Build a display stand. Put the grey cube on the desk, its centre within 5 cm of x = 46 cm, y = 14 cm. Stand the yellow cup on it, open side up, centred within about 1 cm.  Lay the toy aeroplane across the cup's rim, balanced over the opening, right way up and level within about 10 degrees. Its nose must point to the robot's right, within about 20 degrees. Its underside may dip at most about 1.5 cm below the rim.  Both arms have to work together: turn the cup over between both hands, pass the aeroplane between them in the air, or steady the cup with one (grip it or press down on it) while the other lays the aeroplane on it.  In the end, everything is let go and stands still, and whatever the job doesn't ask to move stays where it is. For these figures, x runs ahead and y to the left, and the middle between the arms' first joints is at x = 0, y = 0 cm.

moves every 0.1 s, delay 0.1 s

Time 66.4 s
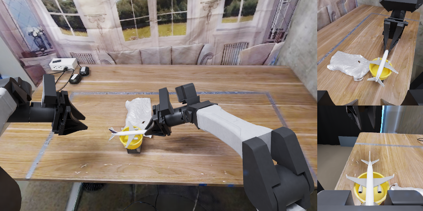C547 R484640346405532498499502600012 L434624344581544540544501410040

R500474502501502507490 L486526509504499489500
R501473502502502506490 L489522507503499490500
R502476500503501505490 L491520505502499492500
R503478499502500505490 L492518503501499493500
R503477499503500504490 L493518502500499494500
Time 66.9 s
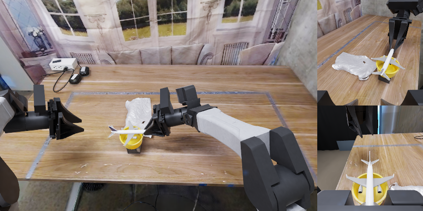C547 R483640347405531500502505600012 L430629347584534543545502411040

R503476499504500504490 L494518501499499494500
R503477498504499504490 L494518501498499494500
R503477498504499504490 L494518500498499494500
R503477498504499504490 L494518500497499494500
R503477498504499504490 L495514499497499495500
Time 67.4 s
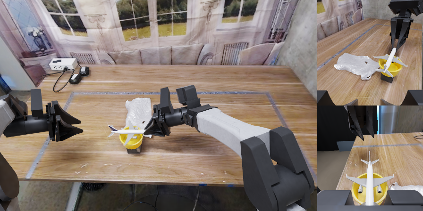C547 R484639347405530500502506600012 L428633348585530544546501411040

R503477498504499504490 L497510499497499496500
R503477498504499504490 L498507499498499497500
R503477498505499504490 L498506499498499498500
R502479499504499504490 L498506499498499498500
R500484499504499503490 L498506499
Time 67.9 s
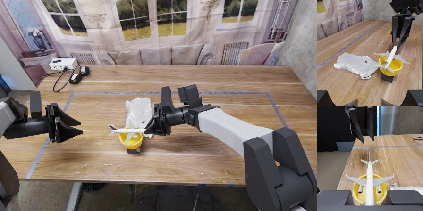C547 R484635347404528501502503600012 L428633348585529544546500411040

R499492499 L498506499
R500496498 L498506499
R500496498 L498506499
R500497497 L498506499
R500496497 L498507499
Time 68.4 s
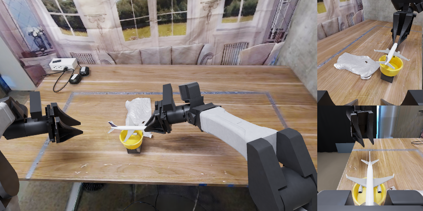C547 R484635347404528501502502600012 L428633348585529544546500411040

R500497497 L499506499
R500496498 L500506499
R500496498 L501505499
R500495498 L501505499
R500495498 L501505499
R500495498 L500505499
R500496498 L501505499
R500495498 L500505499
R500496498 L500505499
R500496498 L500505499
R500496498 L501504499
R500496498 L501504499
R500496498 L500504499
R500495499 L500504499
R500495499 L501504499
R500498499500499501490 L500504499
R500500499 L500504499
R500506499498500502490 L501504499
R500512499498500502490 L501504499
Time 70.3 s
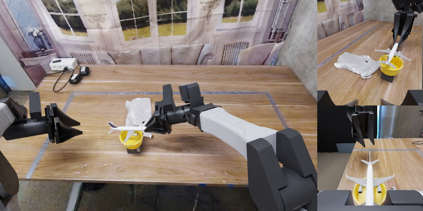C547 R484635347404527501502503600012 L427634348585528544546499411040

R501516499497500502490 L501504499
R500516500 L500504499
R500516501 L500504499
R500518501 L501504499
R500521500 L501503499
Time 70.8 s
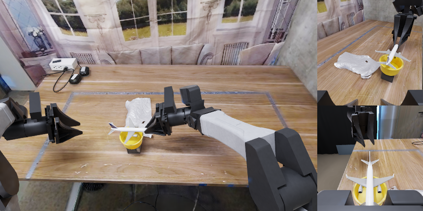C547 R484637347403525501502502600012 L427634348585528544546499411040

R500524500 L500503499
R500523500497500500490 L500503499
R500524500496500499490 L500503499
R501523500496500499490 L500503499
R501521500497500499490 L500503499
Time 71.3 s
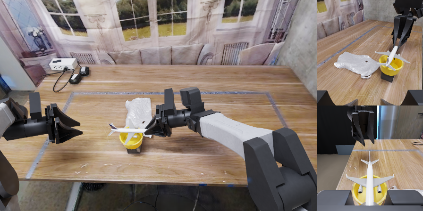C547 R484639347403525501502502600012 L427634348585528544546499411040

R500519500497500499490 L500503499
R501519500497500499490 L500502499
R501518500496500499490 L500502499
R501518500496500499490
R501519500496500499490
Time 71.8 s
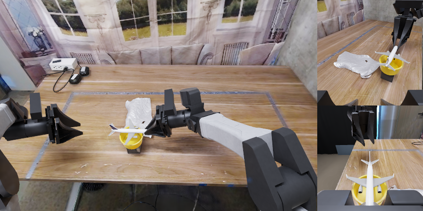C547 R484639347403524502502502600012 L427635348585528544546498411040

R501519500496500499490
R500519500496500499490
R500519500496500499490
R501519499496500499490
R501518499496500499490
R501518499496500499490
R501518499497499499490
R501518500497499499490
R501518499497499499490
R501518500496500499490
R500518500496500499490
R500518500497500499490
R500518500497500499490
R500518499497500499490
R501519499496500499490
R501519499496500498490
R501518499496500498490
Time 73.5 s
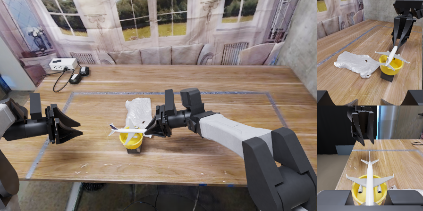C547 R484639347403524502502502600012 L427635348585528544546498411040

R501518499496500499490
R501518499496500499490
R500525499495499498490
R500530498494499498490
R499533498494499497490
R499530498494499498490
R499523498496500498490
R499518498497500499490
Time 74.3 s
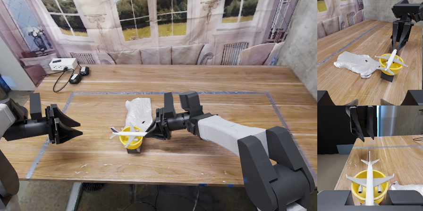C547 R484643347403525501502505600012 L427635348585528544546498411040

R500510499498500499490
R500503499500500499490
R500503499
R500503499
R500503499
R500503499
R500503499
R500504499
R500503499
R500503499
R500503499
R500503499
R500503499
R500503499
R500503499
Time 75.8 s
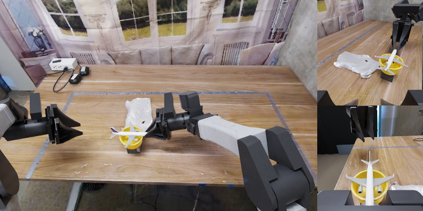C547 R484643347403525501502504600012 L427635348585528544546498411040

R500503499
R500503499
R500503499
R501503500
R501503500
R501503500
R500503500
R500503500
R500502500
R501503500
R501503500
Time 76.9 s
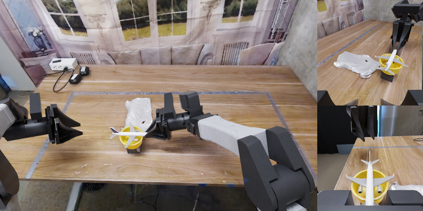C547 R484643347403525500502504600012 L427635348585528544546498411040

R500503500
R500502500499500500532
R500503500499500500532
R500503500499501500528
R499501501500500500507
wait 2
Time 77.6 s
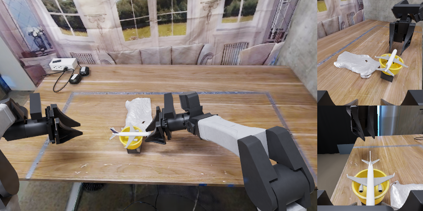C547 R484644346403526500502506600044 L427635348585528544546498411040

R499500502
R499500503
R503498503
R507496503
R516491502
R525485502
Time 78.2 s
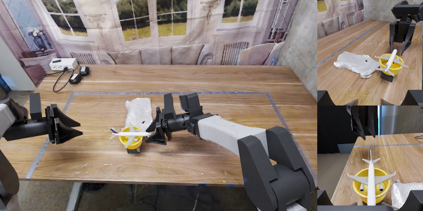C547 R486645346404527500502507600044 L427635348585528544546498411040

R532479502
R534473501502500502500
R535469494503498503500
R535469488503498503500
R527473486502497503500
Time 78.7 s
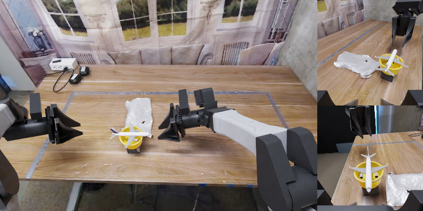C547 R499638346404527502504507600044 L427635348585528544546498411040

R525476483502497502500
R523482480500497502500
R522485481500497502500
R520485483500498502500
R517486486501498502500
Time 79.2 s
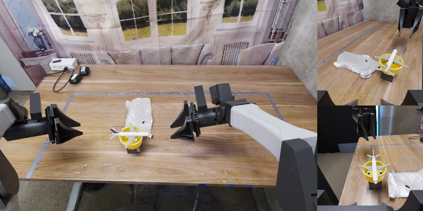C547 R510632341404527502503506600044 L427635348585528544546498411040

R511487489501498502500
R509487491502498503500
R507487494502499503500
R508485496503499503500
R508485496503499503500
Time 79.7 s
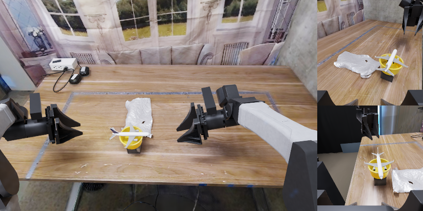C547 R513631337404527500502508600044 L427635348585528544546498411040

R508485497503499503500
R507486497503499503500
R504487499504500503500
R502488500504500503500
R501489501504500503500
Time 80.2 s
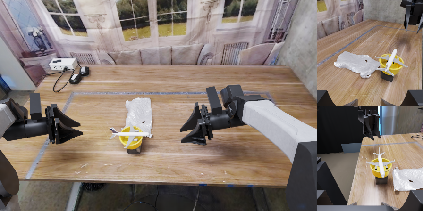C547 R515629336404527500502508600044 L427635348585528544546498411040

R501492501503500502500
R501494501502500502500
R501495501502500502500
R501495501502500502500
R501495502502500502500
R501495502502500502500
R501495502502500502500
R501495502502500502500
R501495502502500502500
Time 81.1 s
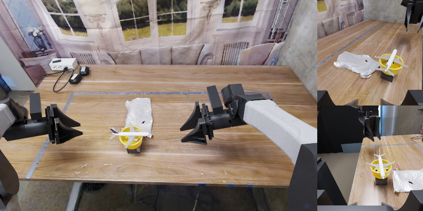C547 R515628336404526500502507600044 L427635348585528544546498411040

R500495502502500502500
R500495502502500502500
R500495502502500502500
R500495502502500502500
R500495502502500502500
R500495502
R501496502
R501497501
R500498501
hold
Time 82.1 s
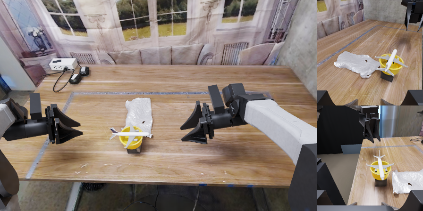C547 R515627336403525500502506600044 L427635348585528544546498411040

hold
hold
hold
hold
hold
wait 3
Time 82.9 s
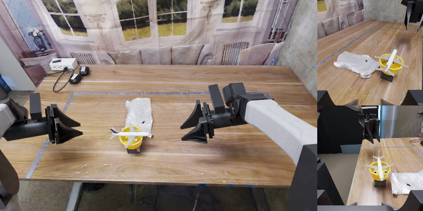C547 R515627336403525501502504600044 L427635348585528544546498411040

hold
hold
hold
hold
hold
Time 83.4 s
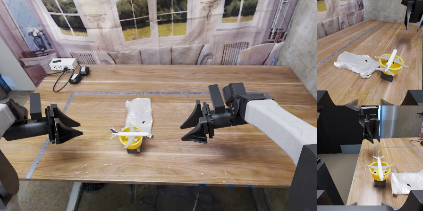C547 R515627336403525501502504600044 L427635348585528544546498411040

done
